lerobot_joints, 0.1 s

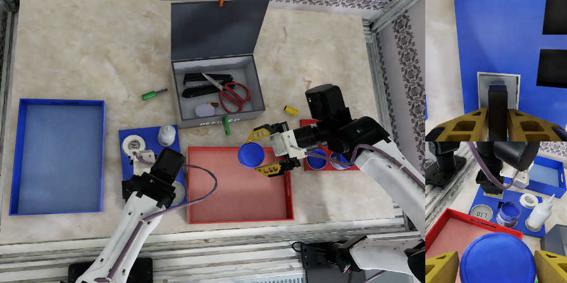R joints 24 96 73 -46 -62 -73, 263 -26 202, -19 87 -45, 95 27 12, 59. L joints -27 81 43 -51 -13 -34, 204 236 38, 12 21 -97, 10 -98 -19, 13. Camera 153 202 860, 20 -19 -96, -5 -98 19
{"right_j1.pos": 23.6, "right_j2.pos": 95.5, "right_j3.pos": 73.4, "right_j4.pos": -45.7, "right_j5.pos": -62.1, "right_j6.pos": -73.2, "right_grip.pos": 63, "left_j1.pos": -26.7, "left_j2.pos": 81.4, "left_j3.pos": 42.7, "left_j4.pos": -50.6, "left_j5.pos": -13.4, "left_j6.pos": -34.1, "left_grip.pos": 14}

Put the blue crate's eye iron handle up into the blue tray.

{"right_j1.pos": 23.6, "right_j2.pos": 95.5, "right_j3.pos": 73.4, "right_j4.pos": -45.7, "right_j5.pos": -62.1, "right_j6.pos": -73.2, "right_grip.pos": 20, "left_j1.pos": -23.5, "left_j2.pos": 75.3, "left_j3.pos": 36.4, "left_j4.pos": -42.9, "left_j5.pos": -9.5, "left_j6.pos": -31.2, "left_grip.pos": 0}
